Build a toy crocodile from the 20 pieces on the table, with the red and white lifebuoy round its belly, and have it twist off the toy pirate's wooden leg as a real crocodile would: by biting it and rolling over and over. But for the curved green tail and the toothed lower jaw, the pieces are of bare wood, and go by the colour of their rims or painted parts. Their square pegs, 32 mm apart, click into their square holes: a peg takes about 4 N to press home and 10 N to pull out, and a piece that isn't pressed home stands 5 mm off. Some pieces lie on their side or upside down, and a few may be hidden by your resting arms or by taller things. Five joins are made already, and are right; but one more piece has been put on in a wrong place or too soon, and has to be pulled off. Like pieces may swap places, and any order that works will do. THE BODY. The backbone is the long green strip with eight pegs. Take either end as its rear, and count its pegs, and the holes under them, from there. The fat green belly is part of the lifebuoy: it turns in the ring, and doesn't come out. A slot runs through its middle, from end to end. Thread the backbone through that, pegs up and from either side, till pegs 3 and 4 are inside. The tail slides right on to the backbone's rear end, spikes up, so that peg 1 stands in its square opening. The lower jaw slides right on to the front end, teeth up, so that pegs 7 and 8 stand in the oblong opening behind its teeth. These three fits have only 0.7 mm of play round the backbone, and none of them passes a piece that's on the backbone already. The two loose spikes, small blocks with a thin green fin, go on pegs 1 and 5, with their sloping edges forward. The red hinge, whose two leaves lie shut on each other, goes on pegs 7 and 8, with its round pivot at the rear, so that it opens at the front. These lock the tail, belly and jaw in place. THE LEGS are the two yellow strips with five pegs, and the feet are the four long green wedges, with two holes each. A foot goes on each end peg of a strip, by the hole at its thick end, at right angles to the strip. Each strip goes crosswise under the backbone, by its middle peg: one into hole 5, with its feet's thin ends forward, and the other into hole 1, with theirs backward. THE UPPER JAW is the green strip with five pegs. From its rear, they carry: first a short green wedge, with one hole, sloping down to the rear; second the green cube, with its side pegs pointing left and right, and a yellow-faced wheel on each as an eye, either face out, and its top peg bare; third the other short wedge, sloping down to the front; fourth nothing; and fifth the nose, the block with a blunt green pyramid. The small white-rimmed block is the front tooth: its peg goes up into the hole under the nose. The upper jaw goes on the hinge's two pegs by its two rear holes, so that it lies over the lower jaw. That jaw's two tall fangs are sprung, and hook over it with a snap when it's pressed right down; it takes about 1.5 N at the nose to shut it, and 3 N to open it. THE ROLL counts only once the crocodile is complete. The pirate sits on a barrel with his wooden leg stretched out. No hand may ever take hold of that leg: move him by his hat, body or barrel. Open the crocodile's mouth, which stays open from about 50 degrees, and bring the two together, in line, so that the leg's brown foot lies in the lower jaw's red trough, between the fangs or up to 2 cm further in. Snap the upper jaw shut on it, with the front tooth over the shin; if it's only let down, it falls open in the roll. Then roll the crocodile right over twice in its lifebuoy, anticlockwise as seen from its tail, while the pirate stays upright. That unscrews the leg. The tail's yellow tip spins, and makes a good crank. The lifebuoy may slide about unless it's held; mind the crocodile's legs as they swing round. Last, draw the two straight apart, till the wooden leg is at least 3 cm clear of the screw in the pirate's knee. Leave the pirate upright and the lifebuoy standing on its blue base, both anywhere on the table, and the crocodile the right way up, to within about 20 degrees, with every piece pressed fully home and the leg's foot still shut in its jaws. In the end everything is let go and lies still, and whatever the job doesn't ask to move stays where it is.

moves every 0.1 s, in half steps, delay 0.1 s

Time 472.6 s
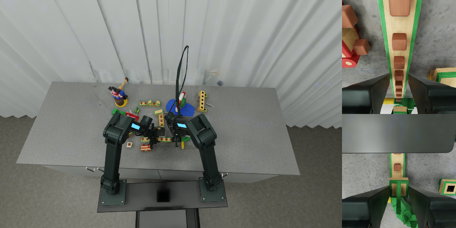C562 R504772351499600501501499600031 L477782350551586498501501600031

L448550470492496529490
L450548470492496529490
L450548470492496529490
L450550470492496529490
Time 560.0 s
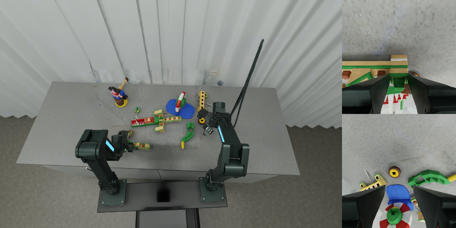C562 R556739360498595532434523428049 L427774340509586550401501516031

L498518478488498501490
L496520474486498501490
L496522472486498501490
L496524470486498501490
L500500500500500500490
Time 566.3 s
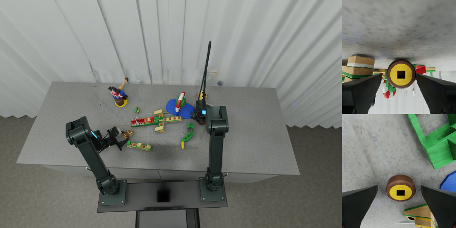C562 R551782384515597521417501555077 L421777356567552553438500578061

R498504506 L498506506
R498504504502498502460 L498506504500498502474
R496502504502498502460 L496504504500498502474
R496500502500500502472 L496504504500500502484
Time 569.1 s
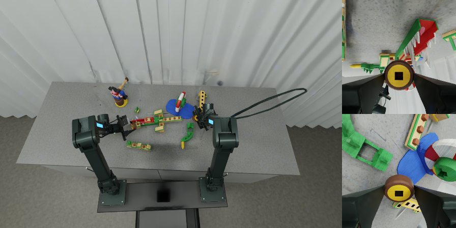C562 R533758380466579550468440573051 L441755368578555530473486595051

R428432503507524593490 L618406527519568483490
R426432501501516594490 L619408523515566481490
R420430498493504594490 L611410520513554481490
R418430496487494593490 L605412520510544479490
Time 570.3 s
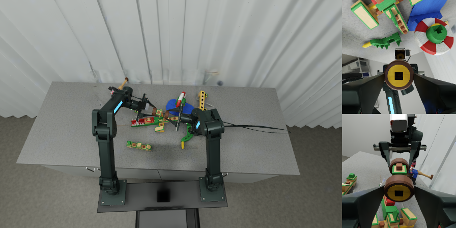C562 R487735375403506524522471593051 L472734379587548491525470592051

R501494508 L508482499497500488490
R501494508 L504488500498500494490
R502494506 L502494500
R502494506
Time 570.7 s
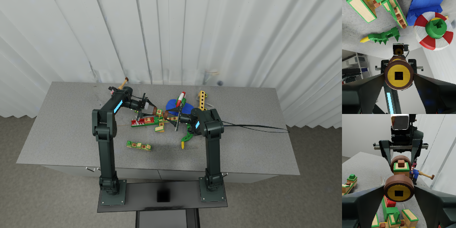C562 R487735375403506525522472593051 L473732379589544491524470592051

R502496506
R502498504
hold
hold
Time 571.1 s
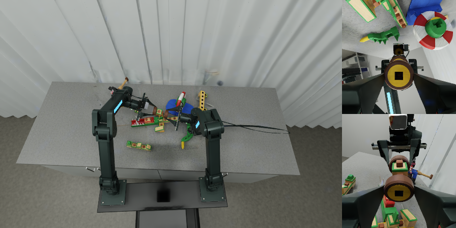C562 R488735376404506526523472593051 L473732379589544491524470592051

hold
R498494502512494501490
R496490504522486502490
R496494500518488499490
R498500494508492499490
R498504494
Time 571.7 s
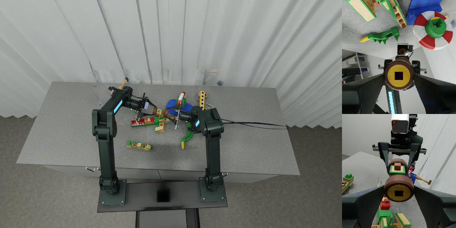C562 R487733377403504522519464591051 L473732379589544491524470592051

R498502496
hold
R498500496
hold
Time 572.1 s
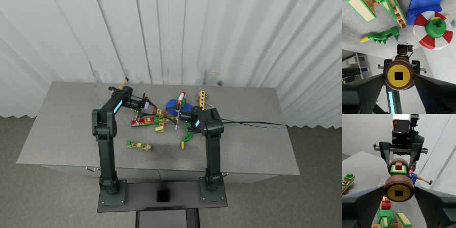C562 R487733377402504521519464591051 L473732379589544491524470592051

hold
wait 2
R498500500
R496500502
R494500502
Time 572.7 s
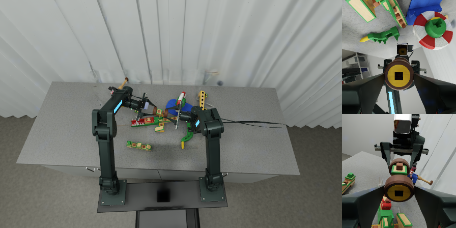C562 R487733377402504521518464591051 L473732379589544491524470592051

R494500502
R496502502
R496502502
R496502502
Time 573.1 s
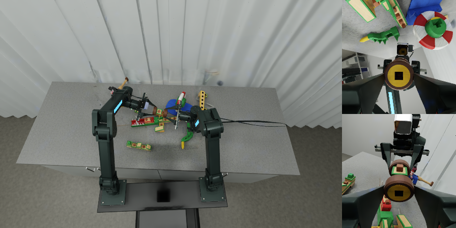C562 R486733377402503520517463591051 L473732379589544491524470592051

R494502504
R494500504
R494500504
R496500502
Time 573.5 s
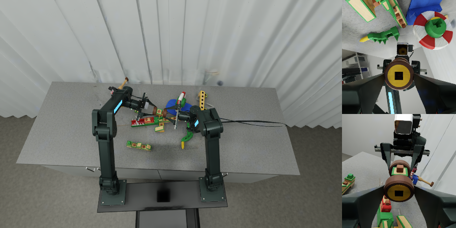C562 R485733377402503520517463591051 L473732379589544491524470592051

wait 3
R492498501502500502490 L502500498
R488498501504498502490 L504498496500500498490
R486494501506498502490 L506498496
R484492501 L506496494498502498490
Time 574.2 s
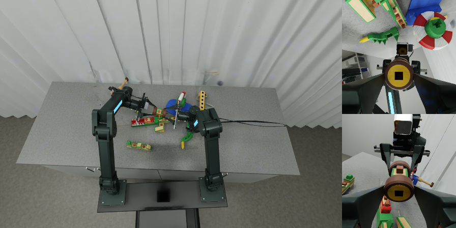C562 R484733377402503520518463591051 L472732379589544492524469592051

R484488499506498502490 L513494493496502496490
R480486497508496503490 L517494489496504494490
R480486495508494503490 L521496487496504494490
R482488495508494503490 L521494487496504494490
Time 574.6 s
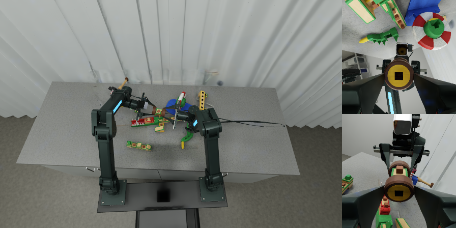C562 R483733378402502520518463591051 L472732379589544492523469592051

R484488495508496501490 L521496487494504494490
R484488493508496501490 L521496485494504494490
R484488493506496500490 L521494485494504494490
R484488493506496502490 L521494485494504494490
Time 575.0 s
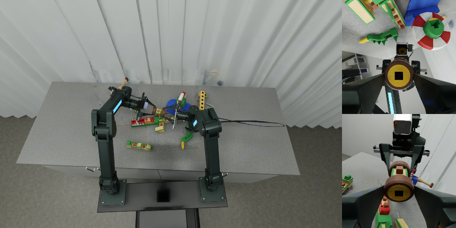C562 R483733378402503520518463591051 L472732380589544492523468592051

R484488493508496503490 L521494485494504494490
R486488493508496503490 L521494485494504494490
R486488493508496503490 L521494487494504494490
R480486493510494503490 L523494486494504494490
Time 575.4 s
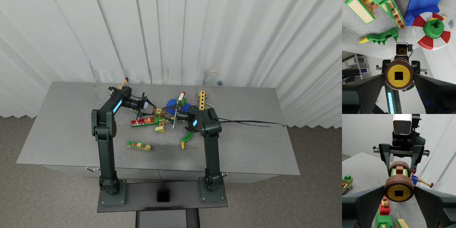C562 R483733378402502520518463591051 L472732379589544492523468592051

R474484494514494501490 L523494486494504494490
R474486494514492501490 L525494486494504494490
R473484492514492503490 L527494482493506491490
R473480488514492503490 L532494478493506491490
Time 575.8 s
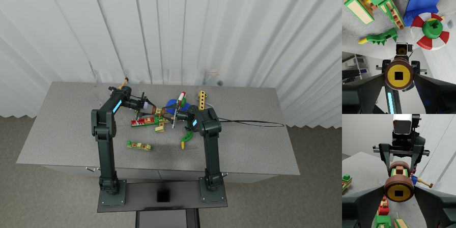C562 R482733379402502520518462591051 L471732380589544493523467592051

R473480486514492503490 L534492478491506491490
R475480486512492503490 L534492478491506491490
R475480488512492503490 L534492478491506491490
R475480488514492503490 L534492478491506491490
R475480486512492503490 L534492478491506491490
R475480486512492503490 L534492478491506491490
R475480488512492503490 L534492478491506491490
R475480488512492503490 L534492478491506491490
R475480488510490503490 L534492478491506491490
R475480488508490505490 L534492478491506491490
R475480488506490504490 L534492478491506491490
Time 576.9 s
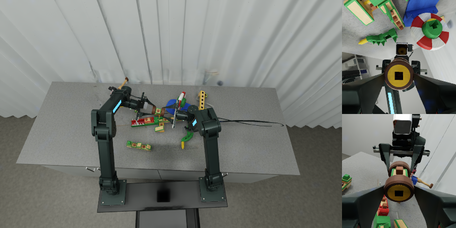C562 R482733379402502520518462591051 L471732380589544493523467592051

R475480488506490504490 L532494478491506491490
R477480488508490503490 L532492478493508491490
R477482486510492503490 L532492478493508491490
R477482486510492503490 L532494476493508491490
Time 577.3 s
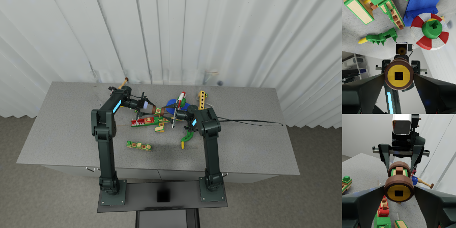C562 R482732379402502520518464591051 L471731380589544493523468592051

R477482486510492503490 L532494476493508491490
R477482486508492503490 L532494478493506491490
R477482486508492503490 L532494476493506491490
R477482486508492503490 L532494478493506491490
R477482486510492503490 L532492478493508491490
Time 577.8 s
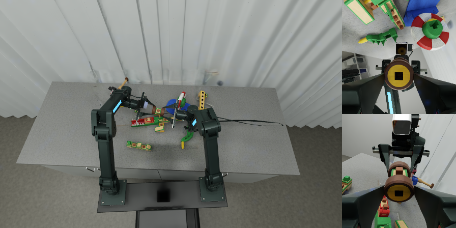C562 R482733379402502520518464592051 L471732380590544493523468592051

R477482486510492503490 L532494478493508491490
R477482486510492503490 L532494478493508491490
R477482486510490503490 L532494478493506491490
R477482486510490503490 L532494478493506491490
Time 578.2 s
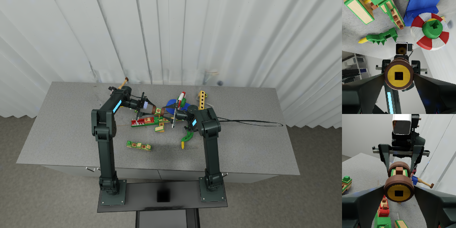C562 R482732379402502520518464591051 L471732380590544493523468592051

R483486489508492503490 L525494482494506494490
R487490491506494502490 L519494487496504496490
R488492493504494500490 L515496489
R492496493504496500490 L511498493498502498490
R494498496502496500490 L504498494500500498490
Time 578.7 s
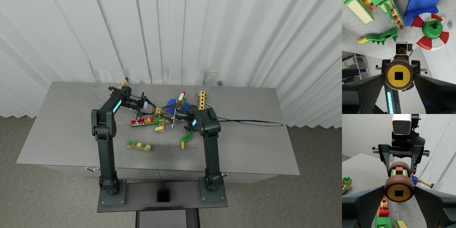C562 R482732379402502520518464592051 L471732380590544493523469592051

R498502496500498500490 L502498498
R500502498 L498498500500500500490
L498498500500500500519
L500498500500500500519
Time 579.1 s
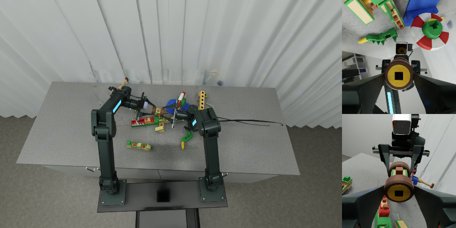C562 R481732379402502520518464592051 L471732380590544493522468592054

L502500500500500500514
hold
hold
hold
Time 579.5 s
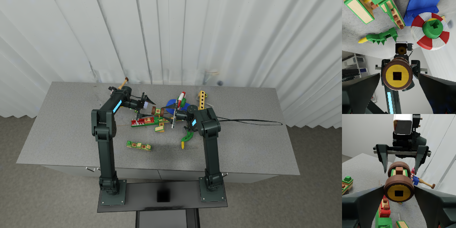C562 R481733378402502519517464592051 L471732380590544493523468592068

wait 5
L484492501
R500502500 L470486502
L438470501494484504500
L418462500486470505500
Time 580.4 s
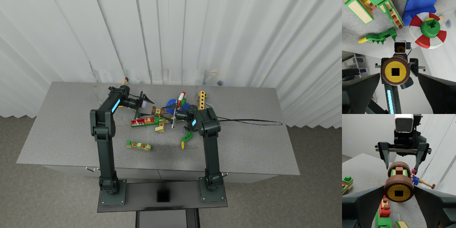C562 R481733378402502519517464592051 L467729380590544495520469593068

R502500498506502496490 L442460494481456509506
R506500496510506495490 L479470486479448513506
R510500497523514488490 L513482485475444514506
R514498499531520482490 L523486494475438512500
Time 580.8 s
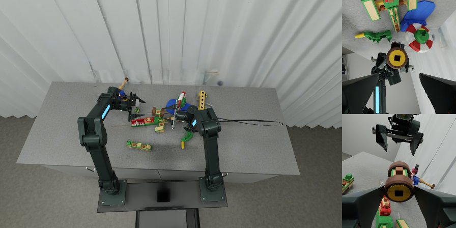C562 R482733377402504521518458589051 L461722376586549514494481598075

R514498499536522477490 L524490496473428514500
R514500499536520473490 L526490496471420516500
R512502497536518471490 L530488496469410516506
R514504497536516469490 L529490494467404516506
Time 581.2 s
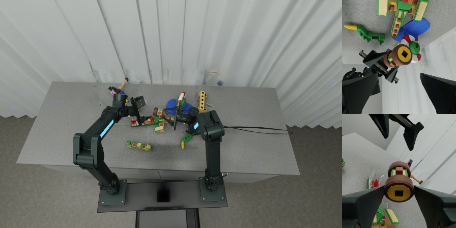C562 R485733376407513535520438576051 L468720371568563538454496589079

R510502497528512474490 L531492492467402516507
R510502499519508481490 L531494488467402518500
R504500500511504491490 L535504489467406516500
R502500500504502494490 L537512493471408516500
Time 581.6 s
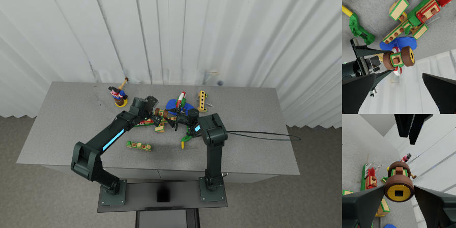C562 R487734375411519541515427566051 L477720367534579550415504552085

L516524507483438511500
L497528520496466506500
L486514523504486502500
L495496520508492503500
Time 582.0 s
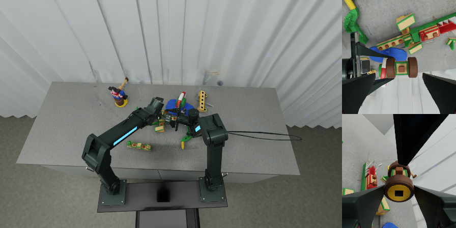C562 R487734375411519541514426566051 L481725367518586547405504530085

L495490516508494503500
L495490514508496503500
L495490514506496502500
L495490514506496500500
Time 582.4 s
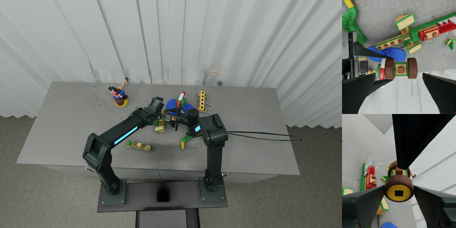C562 R487734376411520542514426566051 L480725368517586548404503529085

L495492512506496500500
L498496506
L498498504
hold
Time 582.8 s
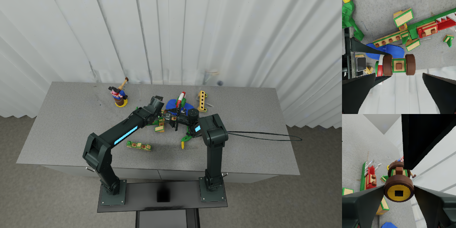C562 R487734376411520542514426566051 L480724369516585551404502527085

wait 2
L502510504498498500500
L503522510498496498500
L505530516
L507528519
L507524515
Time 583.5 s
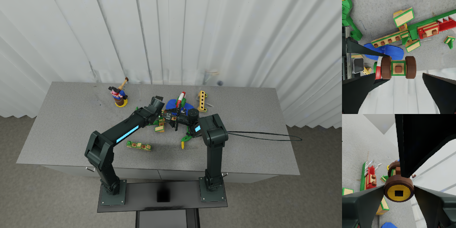C562 R487734376411520542514426566051 L480728371516585551403503525085

L505520510
L505516510
L505516510
L505516508
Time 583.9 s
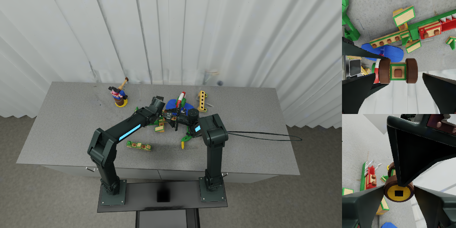C562 R487734376411520542514426566051 L481732373515585551403502525085

L505514508
L506510506
L506508504
L506504502500502500471
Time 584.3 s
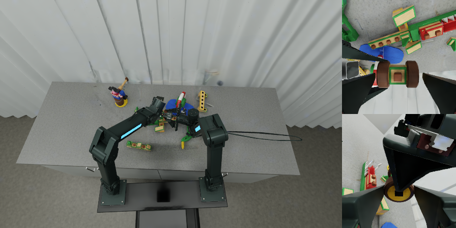C562 R487734376411520542514426566051 L481733374515585551403503524085

L504504502500502500471
L502502502500502500482
L502502502500500500485
L502502502500500500485
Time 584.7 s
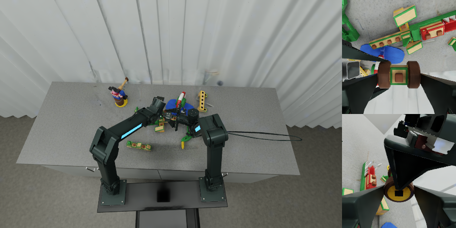C562 R487734376411520542514426565051 L482734374516585551403503525071

L502502502500502500485
hold
hold
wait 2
R498500498500500500520
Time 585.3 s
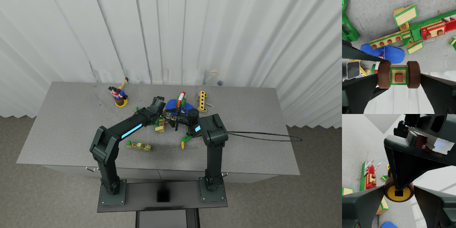C562 R487734376411520542515426565051 L482734374516585551403503525071

R498500498500498500520
R498500498500498500514
hold
hold
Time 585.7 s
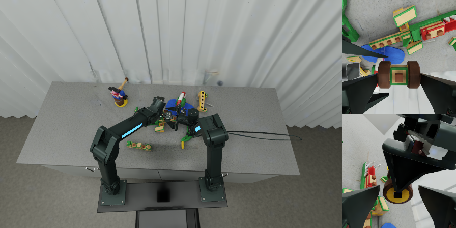C562 R486733375411519541514426565069 L482734374516585551403503526071

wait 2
R512500497
R523498492 L500500500
R550492478500502498500
R571486465500504494500
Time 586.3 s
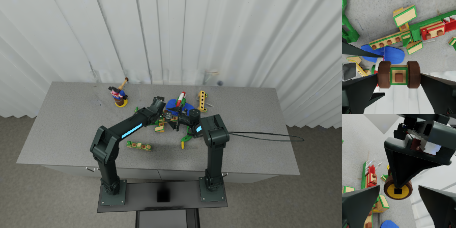C562 R491733374412520542514426565069 L482734374516585551403503526071

R601492463502518472500
R617500464503532452500
R620514471501536434500 L487510483492490495490
R618528477494534423500 L476520466487478489490
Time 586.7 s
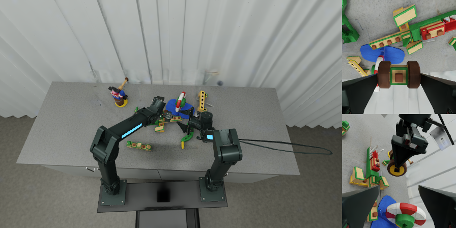C562 R511729368427538557506421561069 L481734374516585550403504524071

R614534478484524417500 L458536439470450478490
R614534478478518414500 L448548420458426469490
R616534476472508414500 L444550416450410466490
R618534473466502415500 L448546420450404468490
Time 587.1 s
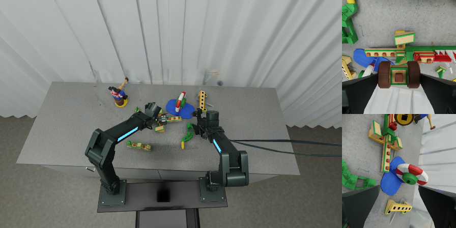C562 R528733366457568559480429567069 L474740363513591539402518490071

R620530471462494423500 L451542424452402472490
R623528469457488433500 L453542424452400476490
R594520475467490453500 L452546422451398482490
R564514479478492470500 L448548420451398486490
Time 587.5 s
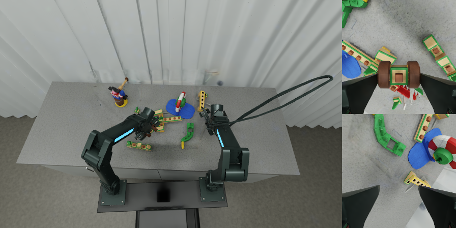C562 R552738362494592539450463579069 L465748349511598517437520425071

R531506488489496487500 L446556420455408491490
R516502495494498494500 L447564424460418495490
R506500496 L467552452476450498490
R506500498 L487536479488478499490
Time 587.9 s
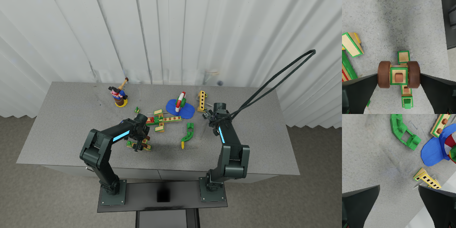C562 R555739360497594535446469578069 L456759337512599499482501402071

R506500498 L498516496496496500490
R506500498 L497508492
R504502498 L495504488
L495504488
